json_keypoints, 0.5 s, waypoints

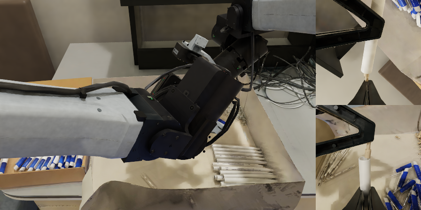R 375 -78 122, -28 80 -53, 96 19 -22, 8. L 368 -32 163, 94 11 -33, -32 62 -71, 1. Camera -34 -11 492, 74 -3 -67, -7 -100 -3
{"right": {"points": [408.2, -173.6, 186.1, 361.4, -80.2, 125.5, 388.3, -74.9, 119.4]}, "left": {"points": [255.3, -45.7, 201.7, 364.5, -25.4, 155.1, 371.3, -38.6, 170.2]}}

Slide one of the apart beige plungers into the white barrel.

{"right": {"points": [408.3, -173.7, 186.0, 365.3, -79.5, 124.5, 384.4, -75.7, 120.2]}, "left": {"points": [254.2, -46.1, 200.4, 363.6, -28.7, 153.2, 370.0, -40.9, 167.8]}}
